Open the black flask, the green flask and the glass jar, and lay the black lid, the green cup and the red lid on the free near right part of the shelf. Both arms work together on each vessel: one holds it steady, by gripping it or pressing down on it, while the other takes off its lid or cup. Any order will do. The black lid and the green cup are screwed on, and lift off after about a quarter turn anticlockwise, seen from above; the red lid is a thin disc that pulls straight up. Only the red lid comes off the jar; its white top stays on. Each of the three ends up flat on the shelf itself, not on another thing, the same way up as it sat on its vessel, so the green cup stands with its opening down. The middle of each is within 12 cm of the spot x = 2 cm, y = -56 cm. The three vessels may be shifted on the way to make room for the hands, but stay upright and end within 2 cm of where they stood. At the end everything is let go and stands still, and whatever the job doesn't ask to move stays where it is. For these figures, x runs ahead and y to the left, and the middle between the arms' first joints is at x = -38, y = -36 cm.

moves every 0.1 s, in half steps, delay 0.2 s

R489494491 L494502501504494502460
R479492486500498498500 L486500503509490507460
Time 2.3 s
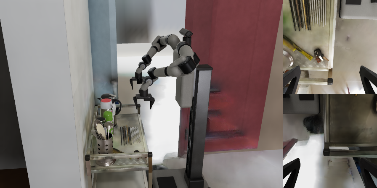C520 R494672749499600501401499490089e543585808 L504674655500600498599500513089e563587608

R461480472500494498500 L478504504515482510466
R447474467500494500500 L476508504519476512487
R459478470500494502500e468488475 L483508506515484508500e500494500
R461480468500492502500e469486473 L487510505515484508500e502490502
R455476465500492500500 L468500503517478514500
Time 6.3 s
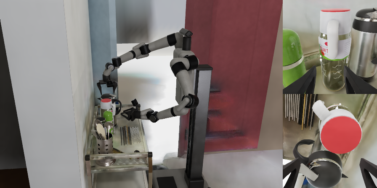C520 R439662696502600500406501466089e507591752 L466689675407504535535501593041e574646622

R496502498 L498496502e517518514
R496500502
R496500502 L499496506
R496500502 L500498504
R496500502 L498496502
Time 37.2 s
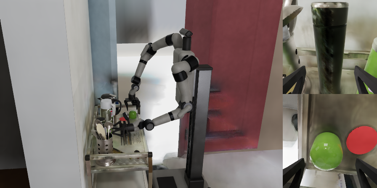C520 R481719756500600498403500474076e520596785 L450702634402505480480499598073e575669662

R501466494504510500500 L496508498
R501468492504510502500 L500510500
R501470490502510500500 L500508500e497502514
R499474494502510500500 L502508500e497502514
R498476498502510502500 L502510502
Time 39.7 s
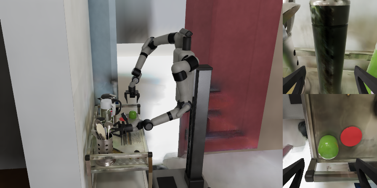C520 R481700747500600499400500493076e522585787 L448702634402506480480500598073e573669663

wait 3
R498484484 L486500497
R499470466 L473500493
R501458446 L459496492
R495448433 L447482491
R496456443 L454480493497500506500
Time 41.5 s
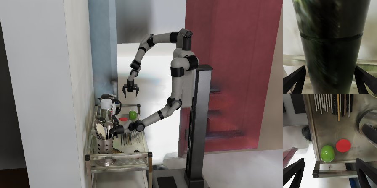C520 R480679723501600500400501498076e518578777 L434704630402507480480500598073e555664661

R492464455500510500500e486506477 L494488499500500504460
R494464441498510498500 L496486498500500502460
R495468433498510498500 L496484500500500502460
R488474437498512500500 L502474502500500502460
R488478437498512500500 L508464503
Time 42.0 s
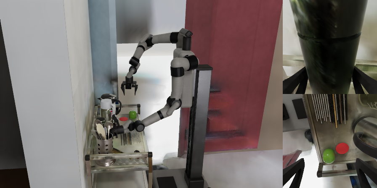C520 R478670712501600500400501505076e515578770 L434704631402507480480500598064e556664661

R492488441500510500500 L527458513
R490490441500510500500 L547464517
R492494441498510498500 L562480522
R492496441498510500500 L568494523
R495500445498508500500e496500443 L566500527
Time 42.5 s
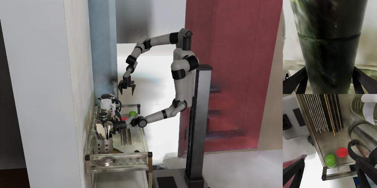C520 R474665699500600501401500516076e510581759 L440696633402506480480501598064e566668663

R497504445498506498500e498494440 L560494526
R489500449500506502500 L553492529
R489498447498506502500 L549494533e553504529
R495498449498506500500 L542494538e545502537
R500506458500506498500e507496448 L536494542
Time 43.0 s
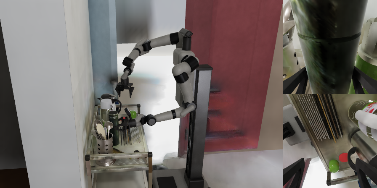C520 R471666689500600501403500524076e509583748 L454696639402507480480500598064e582670665

R498504462e509490451 L525492547502504502490
R494498459498502502500 L519490546
R494496459496504502500 L516490544500506502490e522498524
R496498463 L512490543500508504490e518498524
R497502468498502500500e512492459 L510492541500510502490
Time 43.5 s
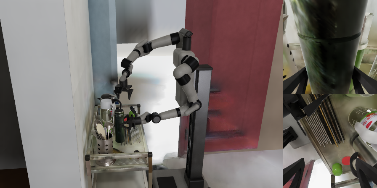C520 R469667681501600501404501529076e510584738 L462697649402508482482500598064e591671671

R499504472500504500500e514490457 L506486543500510504490
R501500472 L502484540500512504490
R501496470 L502488538500512504490
R501496472496500500500 L503488534500512504490
R498498476 L503486534500512504490
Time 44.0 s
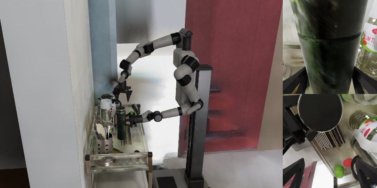C520 R468667675501600502406500534076e512583729 L465697660401508490490500600064e595670674

R500498482 L501484530499510506490
R502498484e512488481 L501484528499508506490
R501498488e512486483 L500486518500506504490
R503496488 L500490516502506502490
R503494486 L500488516502506504490
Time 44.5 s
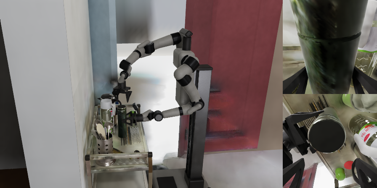C520 R467667673501600500406501535076e513583726 L466697666400508497497500600064e596670673

R501496488 L498488516
R501498492 L498488516e502500484
R501498494 L498488516500504504490e502500482
L499486512
L497484508502504504490
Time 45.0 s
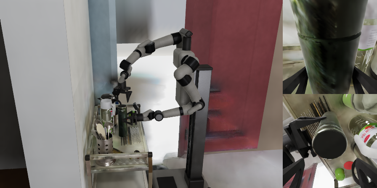C520 R467667672501600500406501534076e514582725 L466698670400508502502500600064e597670672

L497484512502504504490
Re507492491 L495482510502504504490
Re507492491 L495484508
L496484504
L496484502
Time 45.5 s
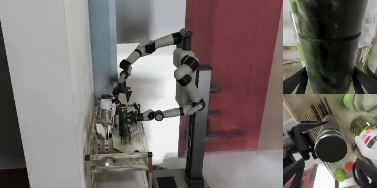C520 R468667671501600500406501534076e514581724 L467698671400508504504501600064e598670671

L496486502
L496490504
L496494504
L498494502
hold
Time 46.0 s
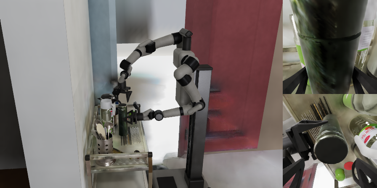C520 R467667671501600500406501534076e515581723 L466696671400507504504500600064e598669671

hold
hold
hold
R498512502
R498524502
R498536504
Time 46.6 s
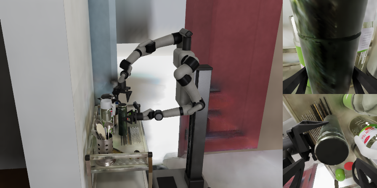C520 R467667671501600499406501534076e515581723 L466696672400507504504500600064e597670670

R498544504
R496542504
R496540502
R498526502
R498516502
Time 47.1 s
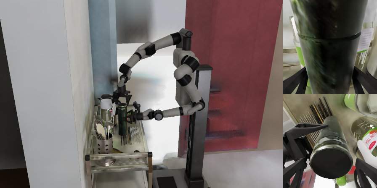C520 R467674671502600499406502534076e514585722 L466696672400507504504500600064e597670670

R496506502502500502460
R496502502502500502460
R500502502502500502460
R500502502502500502460
R498502504502500502460
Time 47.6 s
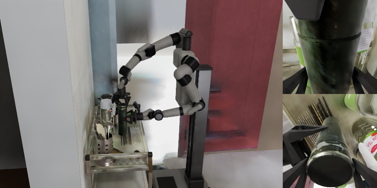C520 R467677671502600499406502534064e514587721 L466696672400507504504500600064e597670670

R498502504502480502490
R500502502500460502490
R500500502500434500490
R496496504500420500490 L498496500
R498496504500408502490 L498494502
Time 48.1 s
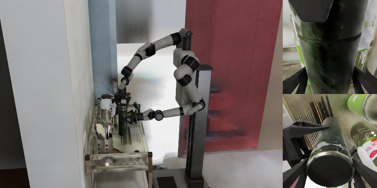C520 R468678671501600500401501515064e514585723 L466696671400507504504500600064e598669671

R498494504500404500490 L498494502
R497494506500402500490 L498494502
R497494506500402500490e492492535 L498496502
R500496504498404500490e491502531 L498496502
R499500508498408500490
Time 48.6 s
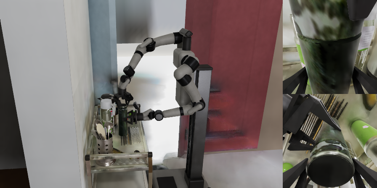C520 R468678671501600501424501435064e515579729 L466696671400507504504500600064e598669670

R501502508500418498490
R499500506500426500490
R500502502500440500490 L501502494
R500504498498452500490 L499500494
R500502500498474500490
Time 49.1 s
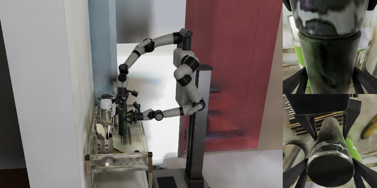C520 R468676672500600500491500400064e513580732 L466696672400507505505500600064e598669670

R500496502500494500490
R502472500 L498496498
R500448502
R502446500e502472520
R502454502e500478518 L502512500
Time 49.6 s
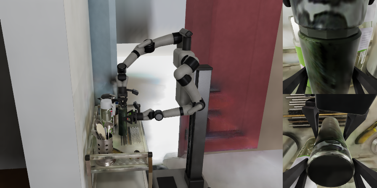C520 R468674672500600500507500400064e514581730 L466695672400506505505501600064e597669670

R502476504 L504514500
R502490504 L504514500
R502496504 L504514502
R500496504 L504510500
R500496504 L504506500
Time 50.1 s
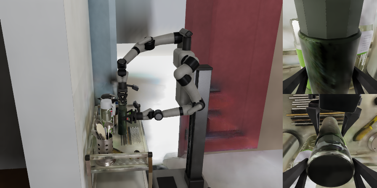C520 R468667672500600499507499400064e514576732 L466695672400506505505500600064e597670670

R500496504 L504504500
R498496504
hold
hold
hold
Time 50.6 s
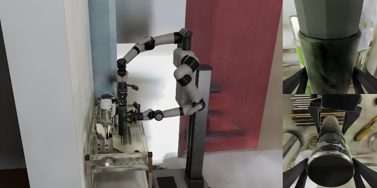C520 R468667672500600500507500400064e514576733 L466696672400507505505500600064e597670670

R504500519500508500490
R509500535500516500490 L498498498
R506500559500526502490 L498498484
R505498571498532502490 L495498469
R502496559498526502490 L493496467
R503496555498528502490 L490494457
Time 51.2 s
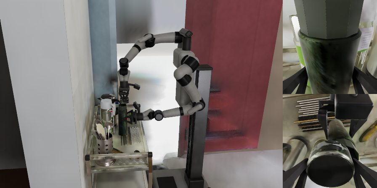C520 R471667678501600500498500400064e515572738 L466696671400507505505500600064e597669670

R508502561498532502490 L488494442502500502490
R509502555500524502490 L487496444
R502506559500526504490 L485498452500494502490e482500476
R504510561498530504490e511488549 L483498450500492502490e480500478
R507510551498526502490e508494545 L485494450498490502490
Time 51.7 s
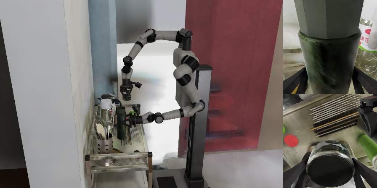C520 R474668694502600501475501403064e518565749 L465696658400507503503500600064e596670667

R504518559500528502490 L479488450500486504490
R508524561498530502490 L473494451502482502490
R512526558500526500490 L473496453502482502490
R505526555500526502490 L464492458500484502490
R506532557498528502490 L455494463500484502490
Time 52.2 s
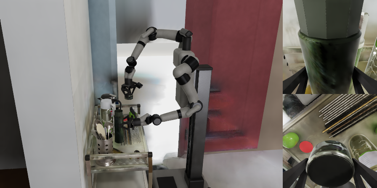C520 R477671707502600500453501412064e520562759 L461697648400507494494500600064e592670665

R507530547498524502490 L459494470500486502490
R507542553500526502490 L456492474498492502490
R507550547500528502490e492534537 L452496475498494502490
R510546537500522500490e492534535 L458492478
R510554539500522498490 L454486481
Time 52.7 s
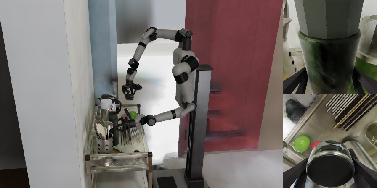C520 R478678720500600500435500424064e522563765 L453697640402507483483499599064e582670666

R503558532498524502490 L450490481
R501546526500520502490 L457492484
R501552526500520500490 L459492488
R497562526500524502490e486554519 L453494485e443486502
R498550522502518502490e490546519 L461492486e455488504
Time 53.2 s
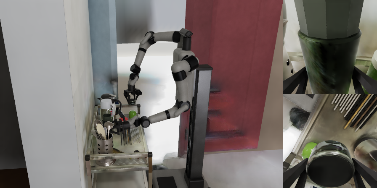C520 R481691729502600499422501438064e519572771 L444699635402508480480500598064e570669664

R506556517500516500490 L461490490
R494562516500518504490 L455498487
R491544511500514504490 L467496491
R505550507502510500490 L477498494
R502560502500510500490 L480506498
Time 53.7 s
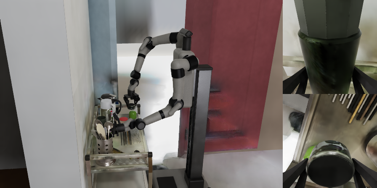C520 R481704735501600499412500453063e516584774 L435702632402508480480500598064e558665663

R498572500500512502490 L484512498
R506574503500512500490 L492510501
R502568496500508500490 L494504501
R499564494500506502490 L496500502
R499560494 L502502502500500500514
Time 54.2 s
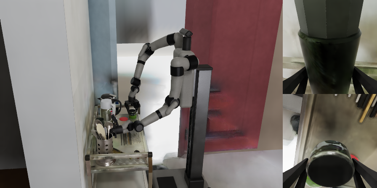C520 R482719737502600500408502462063e514596773 L432704631402506480480500598064e552663663

R501560492 L504500502500500500509
R501548492 L520504506500500500509
R501538490e503540494 L533508507
R497522488e502526498 L545528513503500494500
R499512494 L545532509503500492500
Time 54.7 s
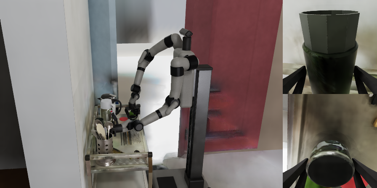C520 R482732738502600501406502465063e514607770 L432700630402502480480500598071e552663663

R500504502502500500514 L540524506503500494500
R498500502502500500514 L536516506
R498486500502500500513 L533518507
R500474500 L532520505
R498460498 L528520505
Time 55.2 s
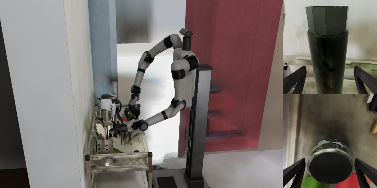C520 R481734736501600499406501465074e514610770 L440701633402503481481500598071e563667665

R497458508 L526518505
R499460512 L524518504
R499462508 L522518504
R497464508 L520518504
R499468508 L518516504
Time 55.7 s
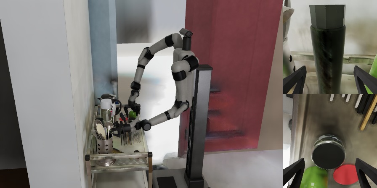C520 R481724734501600498407500464076e514602772 L445702634402503481481500598071e569669666

R499470510 L514516503
R501472508 L508516501
R499474508 L506516503
R499478508 L506516503
R501488506 L506516501
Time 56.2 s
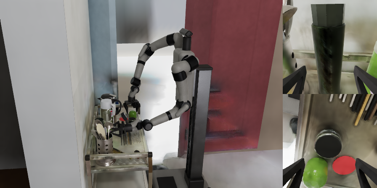C520 R481716734501600498407500464076e514595774 L447702634402504481481500598071e571669666

R501490506 L506516501
R503490506 L504512500
R501490508 L502508500
R499492508 L502506500
R501492506 L502504500
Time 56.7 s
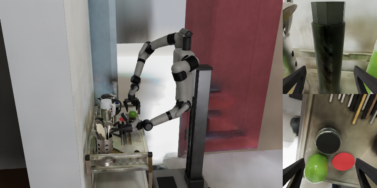C520 R481712734501600498407500464076e515592775 L447703634402504480480500598071e571669666

R501494506e505498511
R501494506e505498511
R499492508
R500494504
R502500502
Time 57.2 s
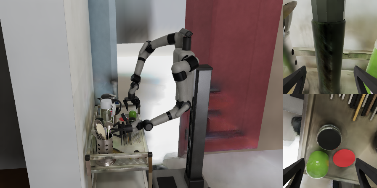C520 R481710736501600499407501464076e516591776 L448703634402505480480500598071e572670666

R497500506
R498500504
R498500504
R498500504
hold
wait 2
